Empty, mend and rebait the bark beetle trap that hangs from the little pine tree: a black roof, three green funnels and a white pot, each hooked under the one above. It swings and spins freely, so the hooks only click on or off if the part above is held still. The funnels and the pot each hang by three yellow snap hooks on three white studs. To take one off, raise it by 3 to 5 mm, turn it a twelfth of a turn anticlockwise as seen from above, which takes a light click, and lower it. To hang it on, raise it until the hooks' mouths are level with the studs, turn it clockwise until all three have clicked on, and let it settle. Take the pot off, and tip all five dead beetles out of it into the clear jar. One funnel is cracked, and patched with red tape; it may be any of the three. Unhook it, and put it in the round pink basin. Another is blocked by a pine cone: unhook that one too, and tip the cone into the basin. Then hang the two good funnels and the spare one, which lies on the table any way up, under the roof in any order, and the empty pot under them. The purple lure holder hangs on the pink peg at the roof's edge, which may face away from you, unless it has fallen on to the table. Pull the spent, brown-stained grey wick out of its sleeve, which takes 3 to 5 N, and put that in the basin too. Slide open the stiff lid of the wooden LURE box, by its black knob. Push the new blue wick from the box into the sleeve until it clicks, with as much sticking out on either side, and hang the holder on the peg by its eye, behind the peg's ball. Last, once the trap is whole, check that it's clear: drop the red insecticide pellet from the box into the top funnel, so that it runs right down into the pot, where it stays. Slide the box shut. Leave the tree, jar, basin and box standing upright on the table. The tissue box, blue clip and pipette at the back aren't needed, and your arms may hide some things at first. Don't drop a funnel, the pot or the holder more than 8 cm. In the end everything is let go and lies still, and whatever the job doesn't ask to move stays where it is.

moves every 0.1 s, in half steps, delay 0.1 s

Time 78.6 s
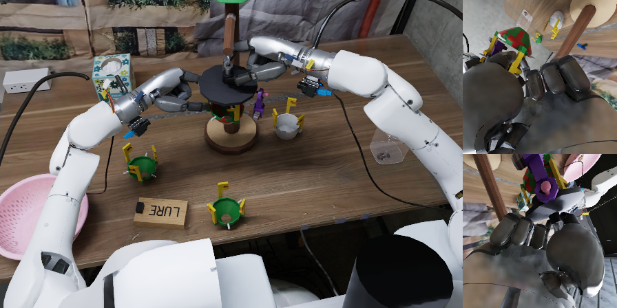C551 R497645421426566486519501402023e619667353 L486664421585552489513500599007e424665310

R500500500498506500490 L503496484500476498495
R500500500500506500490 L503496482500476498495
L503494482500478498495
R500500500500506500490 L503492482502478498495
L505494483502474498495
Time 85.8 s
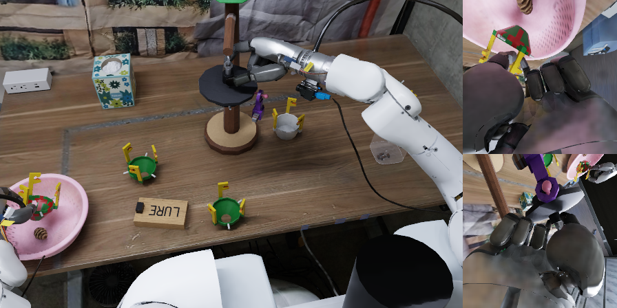C551 R497645421426566490513500401023e619668353 L378709382511589544409492540007e428651249

L489526496
L494522499
L496522499
L498522500
L498520500
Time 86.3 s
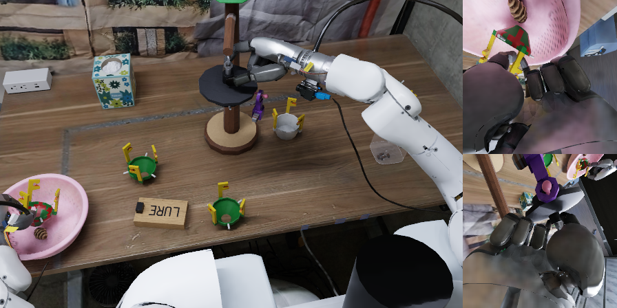C551 R497645421426566490513500401023e619668353 L377714381509589544408491538007e428653250

L498516500
L498516498
L498518498
L498516498498500500522
L499514496496500499522
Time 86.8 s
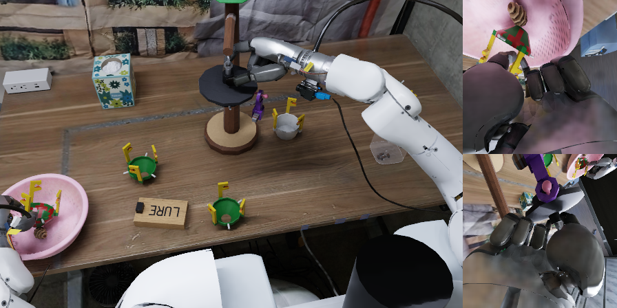C551 R497645421426566490513500401023e619668353 L377716382509589545408490538008e428654251

L499514494496500499515
L499508496
L499508496
L500506498
L498506498
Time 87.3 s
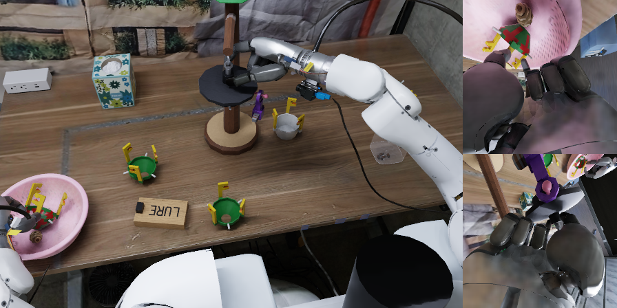C551 R497645421426566490513500401023e619668353 L377718381510589544408491538023e428654251

L498506498
L500506498
L500506498
L500506498
L500506498
L500506498
L500506498
L500504498
L500504498
L500504498
L500504498
L500504498
L500504498
L500504498
L500504498
L500504498
hold
R500500500500500500526 L491490482
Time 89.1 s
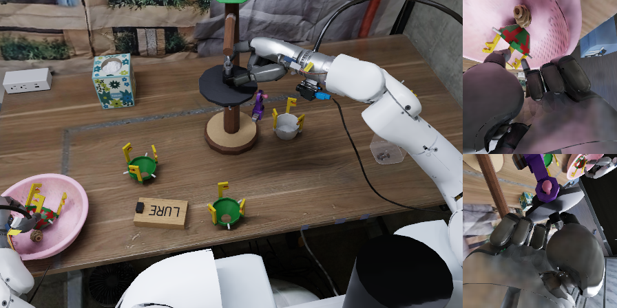C551 R497645421426566490513500401023e619668353 L377718381509590543408491538024e428654251

R500500500500500500526 L482476464
R500500500500500500516 L479460459502498500500
L485448469506498501500
R522496502 L514446492511496498500
R542490506 L536444513515494495500
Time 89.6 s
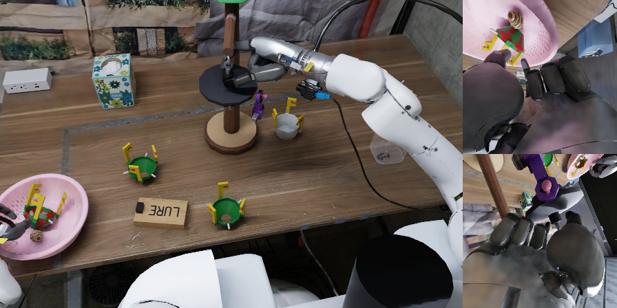C551 R498644421426566490513500401043e619668353 L375713374510589544408492537024e430651246

R555486508 L553450530520496493506
R557484509 L555456533520496493506
R536490505 L561470534518496493507
R514496503 L566474539520496493500
L553478532515496495500
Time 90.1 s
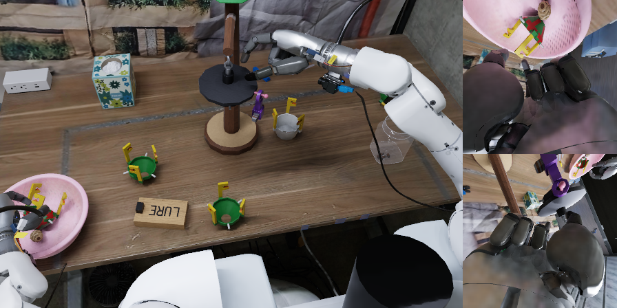C551 R508642423426566491512500401043e625667349 L387705380513582555406493532031e435655243

L555482533515496495500
L560482536517496495500
L572486542520496492500
L545488529513498494500
L545490529513498496507
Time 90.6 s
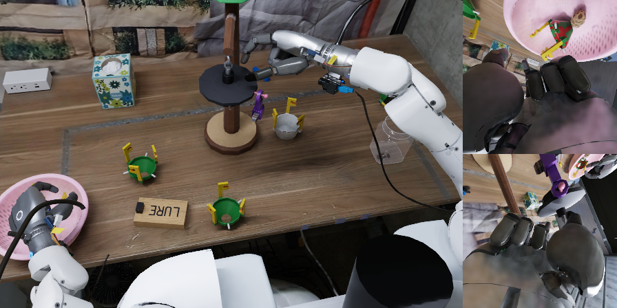C551 R508642422426566490513500401043e625667349 L401704387515574565404495528032e441662245

L551488532517494497507
L572492540520494492500
L551492530514498492500
L547492529513498494500
L551492532517494495500
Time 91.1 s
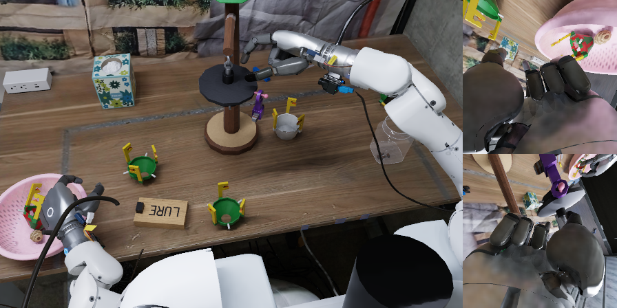C551 R508642422426566490513500401043e625667349 L414704393516566573403496524038e447669249

L553500530516496493500
L549504530513496494500
L540504528513496496500
L532504522511498496500
L523504517511498496500
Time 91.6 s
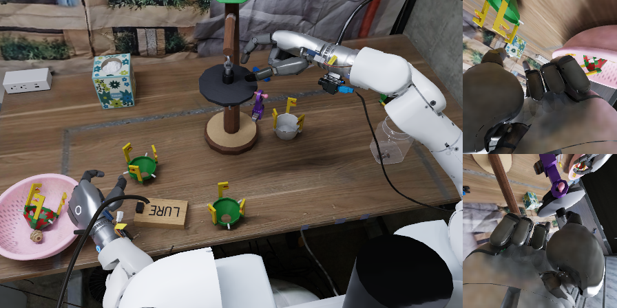C551 R508642422426566490513500401043e625667349 L426707399516558580402498521038e454676254

L518504513509496498500
L516506513507496497500
L512502512506498499500
L508498510506498499500
L506498509506498499500
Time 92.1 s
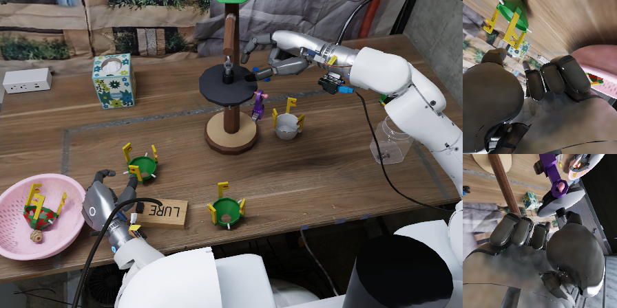C551 R508642422426566490513500401043e625667349 L431709402516553583402500520038e457679257

L507498507506498499500
L505500507506496499500
L505498507504496499500
L501496506
L495490503
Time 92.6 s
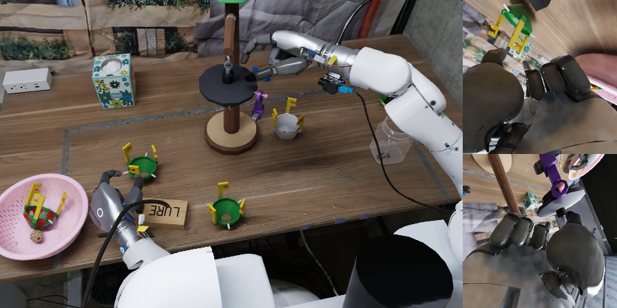C551 R508642422426566490513500401043e625667349 L434711403516551585402501518038e459680259

L492490501
L492490501
L492490501
L492490501
L494492501
L496494501
L498496502
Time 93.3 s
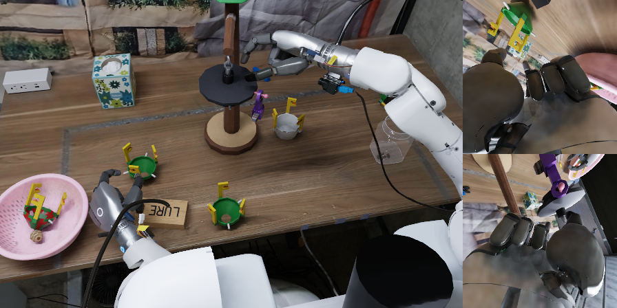C551 R508642422426566490513500401043e625667349 L434711403516550585402500518038e460680259

L498496502
L498496502
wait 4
L503508515500496500500
L507514528500494500500
L514518533498494500500
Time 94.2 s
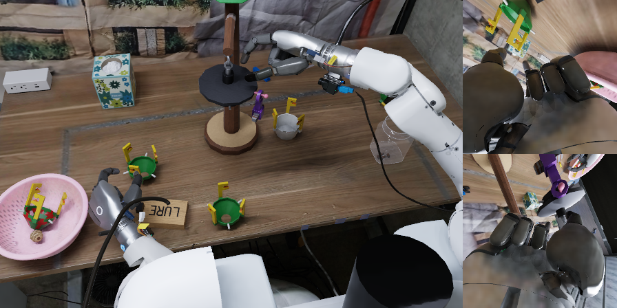C551 R508642422426566490513500401043e625667349 L433711405513550586401500516038e460681261

L511516528
L510514524
L507512518e519510518
L505512515e522510514
L504512513
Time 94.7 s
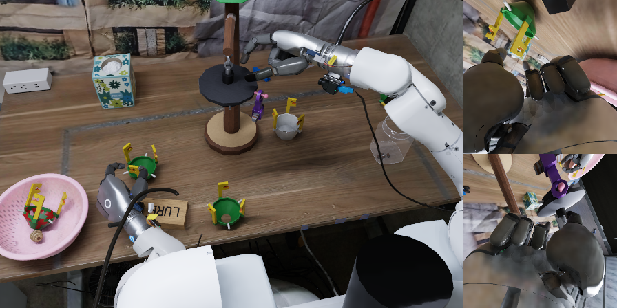C551 R508642422426566490513500401043e625667349 L435713411511551586401499514038e464685267

L500512512
L502508509
L505506507
L505506507
L505506505e513504505
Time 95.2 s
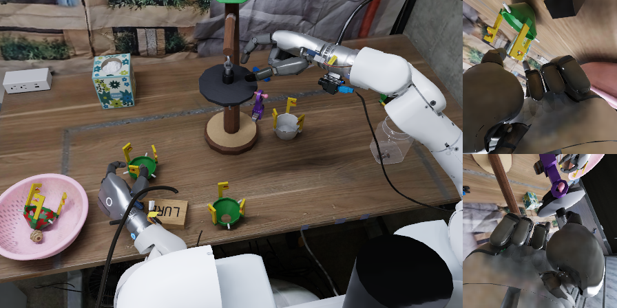C551 R508642422426566490513500401043e625667349 L435715413511551586401500513038e465686269

L504506503e512502502
L502506498498500498468
L498506498498500498468
L500504498500500498487
L500504498500500500487
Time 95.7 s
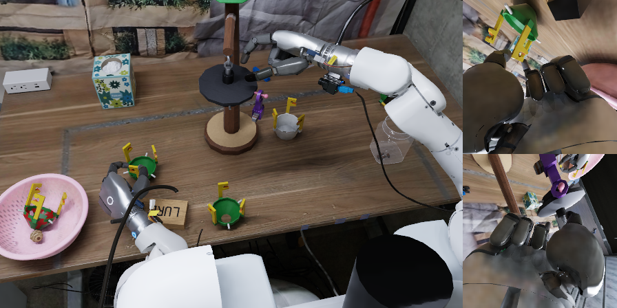C551 R508642422426566490513500401043e625667349 L435715414512550586401500513023e467686270

L502506498498500500487
L502506498
L502504498
L504504499
L504504499
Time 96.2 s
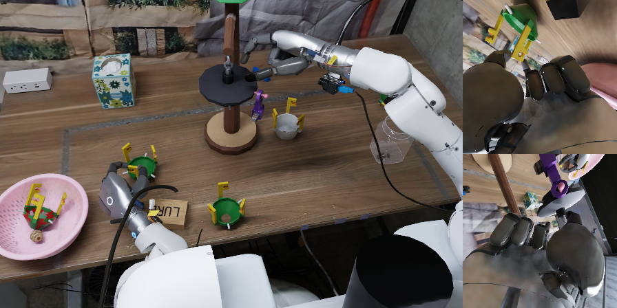C551 R508642422426566490513500401043e625667348 L435715414511551585401500513023e467686270

L504504499
L504504499
L504504499
L502504498
L502504500
L502504500
L502504500
L502504500
L502504500
R507500471504500503500 L505484497
R513498441507502505500 L507466495500502500490
R517500432509504508500 L507452495
R516504438507504507493 L518448481506506503490
R515510442507504507493 L531444467507510505490
R512508445507504507500 L536452462505510505490
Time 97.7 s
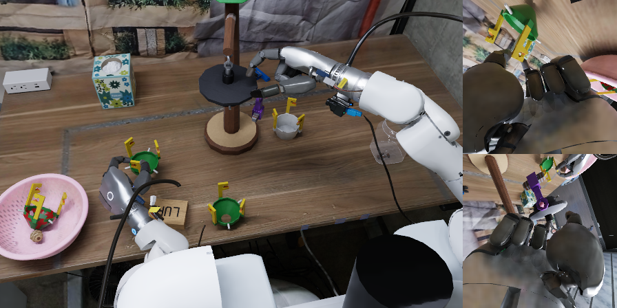C551 R511642409422563496511506401041e629671335 L439707411514550586401499517023e466684266

R505520452505504507500 L538454460506512503490
R501530462504504509500 L544452459506512503490
R499538461502504509500 L545450457505512505490
R498528475 L527466473504508503490
R494538479501502506494 L527468473506508503490
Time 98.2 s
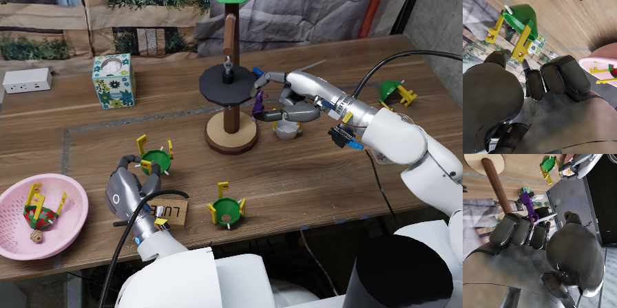C551 R512647399418558501507512401039e632674317 L448696403521547586404495526023e465679254

R489548482504504511494 L535458466506510503490
R486570475500504512500 L542448459507512505490
R491550484497502507500 L527466473504508503490
R488552488499502508500 L526468472504508503490
R485558493502504511500 L533458465505510505490
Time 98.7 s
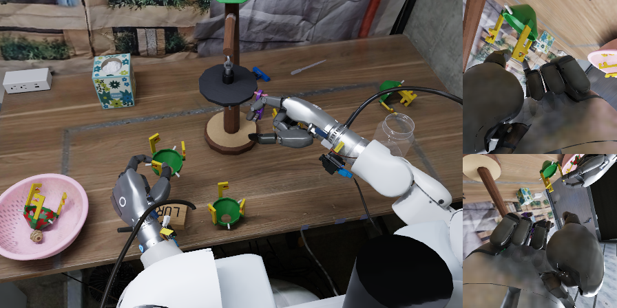C551 R509657395414551505503516401033e631674305 L457688396527544586406492534023e463673246

R480580488500504510500 L542448459507512505490
R487554492499504506500 L526466472504508503490
R486552489499502508495 L526466472504508503490
R483554491502504511495e487508492 L533456467505510505490
R483572491498504510500e483510493 L538450462507510505490
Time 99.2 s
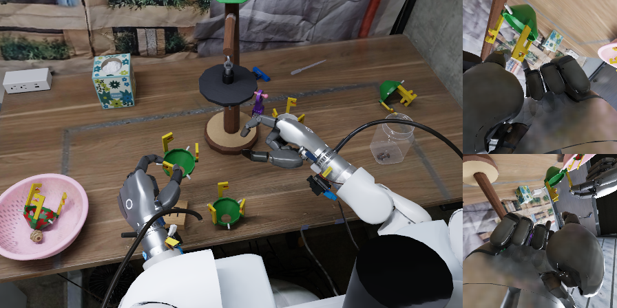C551 R506669393411544510498519402029e629676300 L465679388533542584410488541023e461667239

R487552492499502506500 L523466474506506503490
R493524497 L520472477504506503490
R498504502 L518470479504506503490
L518470481504506503490
L513476484504504503490
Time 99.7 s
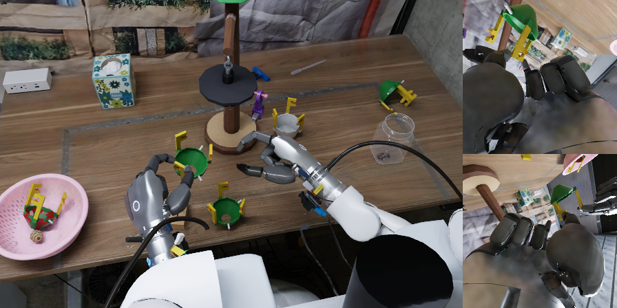C551 R504677391409541511497518402028e627677299 L472671382538540583413484547023e459661233

L510478488
L508482489504502501490
L508484491
L508486491502504500490
L508484491
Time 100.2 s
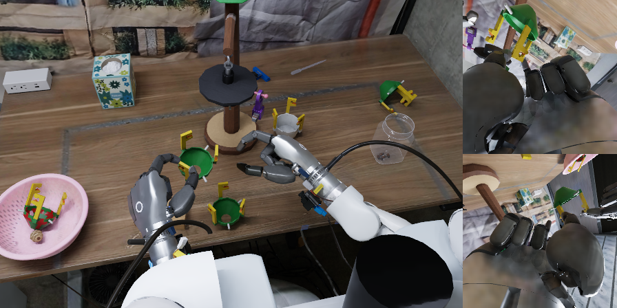C551 R504677392409540511496518402028e627677299 L475668380540539583414483549023e458658231

L508484491504502503490
L505488495
L500492498
L500492500
L500492500
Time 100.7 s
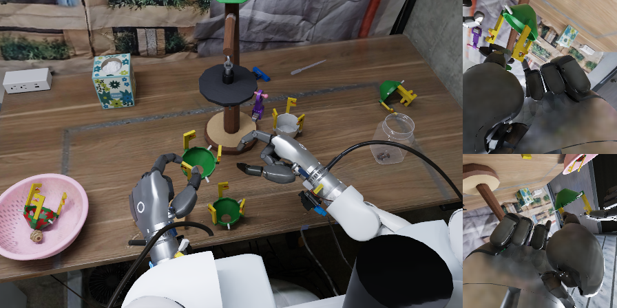C551 R504677392409540511496519402028e627677299 L476667379540539583415482550023e457657230

L500494500
L500494500
L498494500
L498494500
L498494500
L498494500
L498494500
L498494500
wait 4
R482498501
R464496499
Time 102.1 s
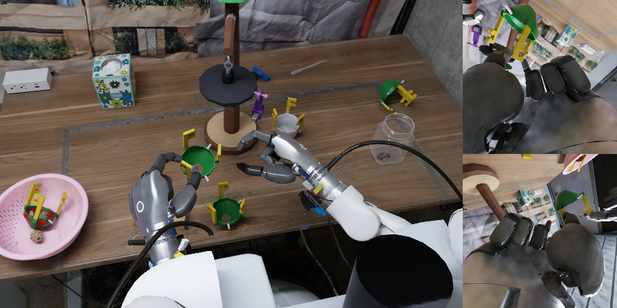C551 R503677392409540511496519402028e626678299 L476666379540539583415481550023e457656230

R470498496
R474500497
R473502501
R472498499
R476498498
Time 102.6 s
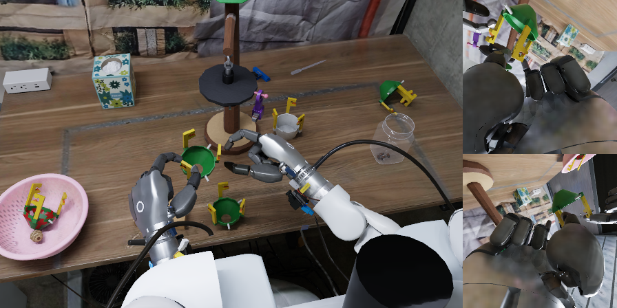C551 R497676392409540511496519402028e621681301 L476666379540539583415481550023e457656230

R482500499
R484502499
R484502499
R484502499
R488502500
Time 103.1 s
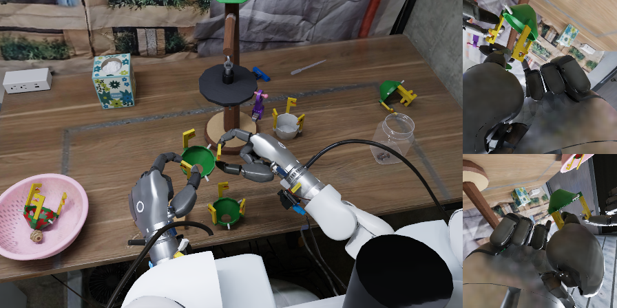C551 R492676392409540511496519402028e618683302 L476666379540539583415481550023e457656230

R490502500
R494502499
hold
R500504500500498498473
R500502500500498498473
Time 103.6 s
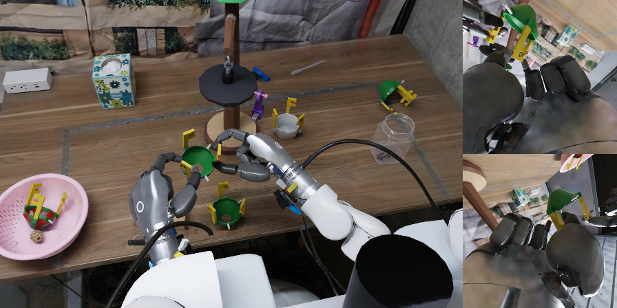C551 R491676392409540511496519402018e617684302 L476666378540539583415481550023e457656230

R500502500500500500495
R502504500500500500495
R502504500500500500495
hold
hold
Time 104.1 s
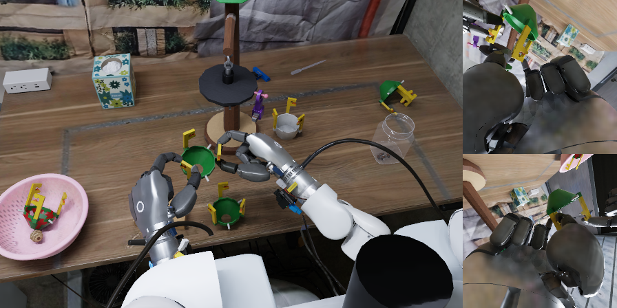C551 R491676392409540511497520402008e617684303 L476666378540539583415481550023e457656230

hold
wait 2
L500500500500500500522
L500500500500500500522
L500500500500500500515
hold
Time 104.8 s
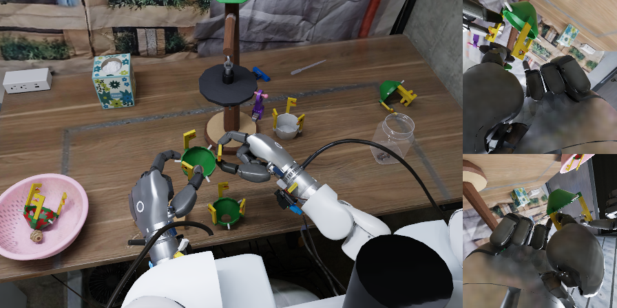C551 R491676392409541511497519402008e617683303 L476666378540538583415481550038e457656230

hold
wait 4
L491492482
L482484464
L481480460498502500500
L482480464496504501500
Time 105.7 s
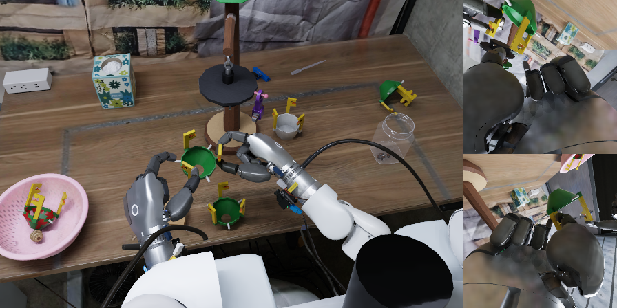C551 R491676392409540511497519402008e618683303 L474663375541538583415481550039e456652228

R528500501498498500495 L492480488493508503500
R558500503498494500495 L502482511491512504500
R578502506 L506478523493512505500
R553502508 L503480517497508504500
R552502506502496498495 L505482519498506502500
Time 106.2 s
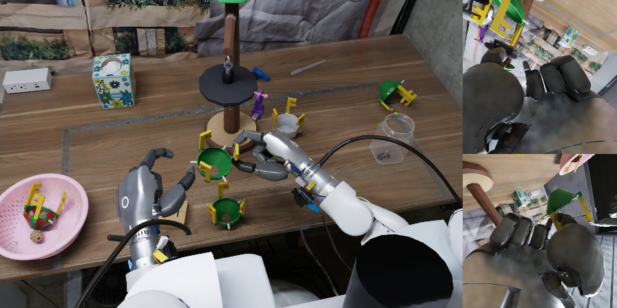C551 R501676392409540508500518402008e625679302 L473659374546544577420483557039e452646225

R562498503502494500495 L506486523496508501500
R580506509502496498495 L509480528495510503500
R556506506 L505482519499508504500
R555506512500496498495 L507480526497510504500
R564502516498492498495 L512482535493514503500e480532533
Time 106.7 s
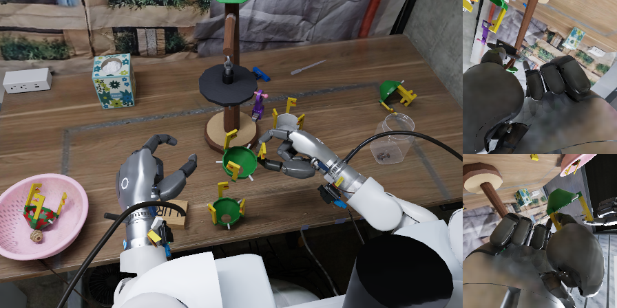C551 R514676393408539504504518402008e635671302 L475657380550548572424485563039e448649229

R579506523499492496495 L512472543495516505500e474540544
R552504516 L505474529499510504500
R546506525499494496495 L507472538497512506500
R553504532495490495495 L514472554489520506500
R559504542497492493495 L514462557493520507500
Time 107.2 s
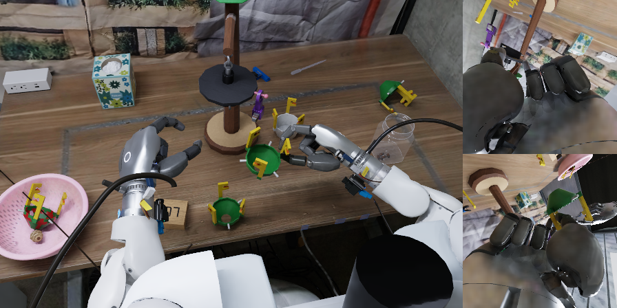C551 R528677397409541496511515402008e641665306 L478654388558554561433490574039e442656239

R550502550497488493495 L511454559497518507500
R544502559493484493495 L515462562493520507500
R541500563496488491495 L511464559494518509500
R530500567496488491495 L508460556497516507500
R521502571495486493495 L508466554495516507500
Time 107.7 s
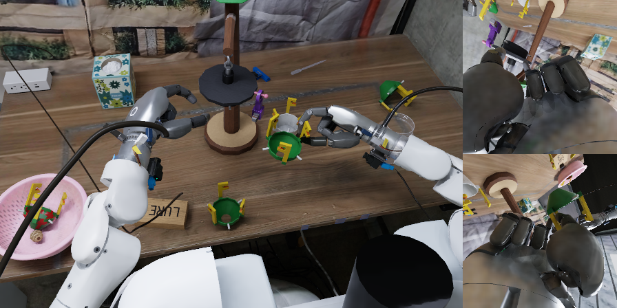C551 R539677409412545483523508403008e643660319 L482648401565562545447494585040e428662263

R518500577495486493495 L509470552495516507500
R504498578497488495495 L511470553493518505500
R490498577498490498495 L512472555491518504500
R485496570500492498495 L509472552493516505500
R483496560500494500495 L504478531499508504500
